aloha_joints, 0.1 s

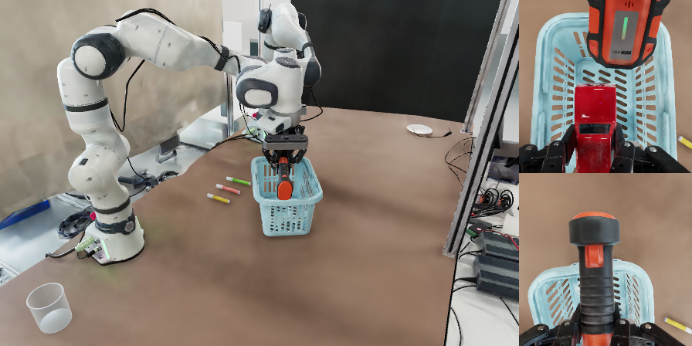R joints 26 -1 4 -118 8 117 88, 453 -218 289, -6 12 -99, -87 -49 0, 33. L joints -31 17 -29 -105 12 135 -8, 380 -52 264, 15 -22 -96, -83 -56 0, 44. Camera 882 -1126 857, -43 75 -50, 87 49 0
[-0.548, 0.302, -0.506, -1.833, 0.217, 2.354, -0.147, 0.50, 0.460, -0.019, 0.074, -2.053, 0.148, 2.038, 1.531, 0.37]

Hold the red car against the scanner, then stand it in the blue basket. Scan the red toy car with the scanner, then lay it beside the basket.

[-0.562, 0.330, -0.504, -1.787, 0.225, 2.271, -0.153, 0.04, 0.416, -0.109, 0.038, -2.150, 0.084, 2.041, 1.479, 0.00]
